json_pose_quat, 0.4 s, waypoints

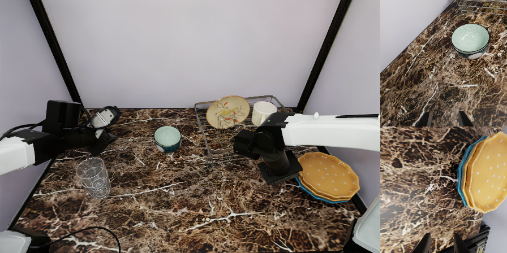R 213 -277 123, 20 -49 -85, 10 -85 52, 26. L 335 272 192, 72 -37 -58, -63 -69 -35, 31. Camera -179 20 667, 76 -1 -65, -1 -100 0
{"right": {"position": [0.213, -0.277, 0.123], "rotation": [0.263, 0.958, 0.073, 0.085], "gripper": 0.026}, "left": {"position": [0.335, 0.272, 0.192], "rotation": [0.006, 0.797, -0.395, 0.457], "gripper": 0.031}}

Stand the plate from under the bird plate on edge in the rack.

{"right": {"position": [0.185, -0.307, 0.118], "rotation": [0.365, 0.893, 0.236, 0.119]}, "left": {"rotation": [0.006, 0.797, -0.396, 0.456], "gripper": 0.032}}
